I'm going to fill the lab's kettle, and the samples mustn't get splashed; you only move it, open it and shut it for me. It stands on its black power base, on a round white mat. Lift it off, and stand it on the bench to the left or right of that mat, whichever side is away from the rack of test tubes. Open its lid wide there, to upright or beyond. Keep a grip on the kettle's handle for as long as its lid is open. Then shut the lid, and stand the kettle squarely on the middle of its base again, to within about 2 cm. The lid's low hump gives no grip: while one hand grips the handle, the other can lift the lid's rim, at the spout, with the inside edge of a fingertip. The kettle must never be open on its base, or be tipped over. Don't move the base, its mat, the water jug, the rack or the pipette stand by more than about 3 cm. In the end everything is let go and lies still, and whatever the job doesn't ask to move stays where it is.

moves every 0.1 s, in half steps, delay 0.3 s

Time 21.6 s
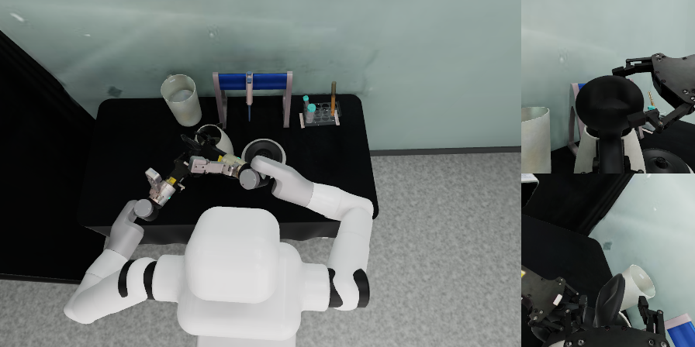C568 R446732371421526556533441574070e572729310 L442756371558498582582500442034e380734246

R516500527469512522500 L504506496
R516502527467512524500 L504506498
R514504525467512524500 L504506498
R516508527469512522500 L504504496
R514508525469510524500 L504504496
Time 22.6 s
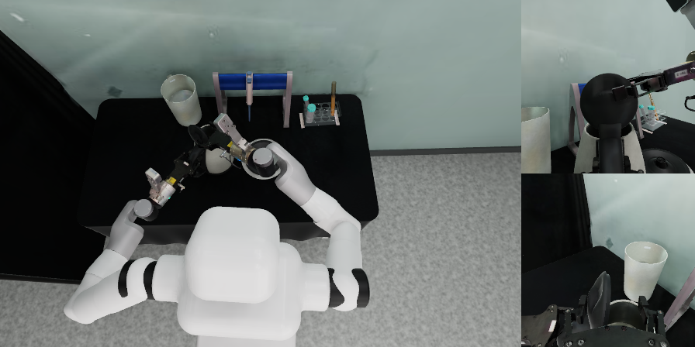C568 R453733383421526556560507580070e564741301 L442756371558498582582500442034e380734246

R511524515477508515500 L504506498
R509526512488504509500 L504504498
R504528508 L504504496
R504528506 L504506496
R502528504 L504506498
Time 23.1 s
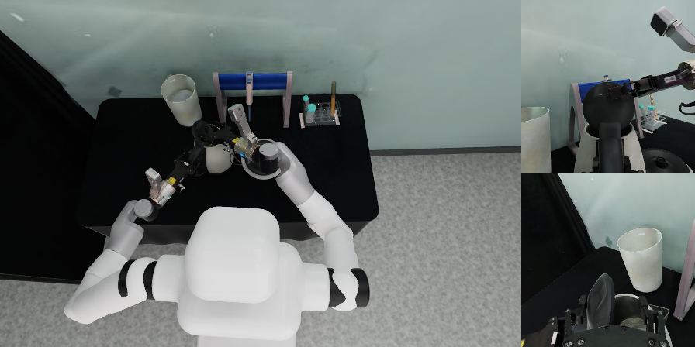C568 R455738388422525557562533571070e560745297 L442756371558498582582500442034e380734246

R504524504 L504504498
R506520504 L504504496
R510516507 L504506496
R513512511 L504506498
R519502509 L504504498
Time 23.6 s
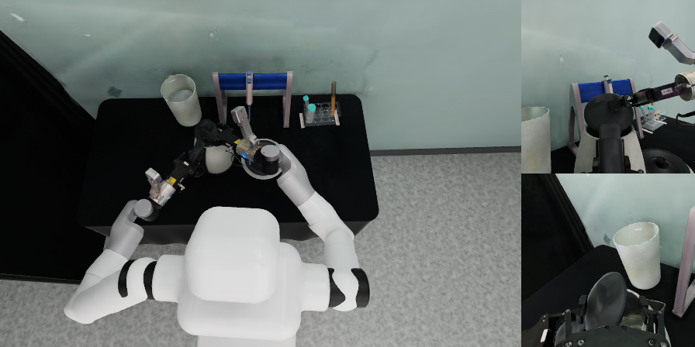C568 R456743390421525557562534571070e561746296 L442756371558498582582500442034e380734246

R520494505 L504506496
R518490501 L504506496
R514490499 L504504498
R514492499 L504504498
R516494501 L504506496
